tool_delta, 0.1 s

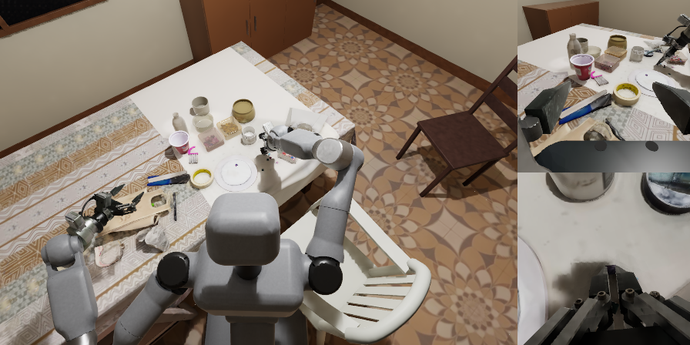R 14 1158 846, -21 90 37, 86 0 51, 11. L -483 902 500, 40 27 88, 91 -4 -40, 88. Camera 1168, -1 85 53, 100 1 0

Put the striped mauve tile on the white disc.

R500499492501500500493
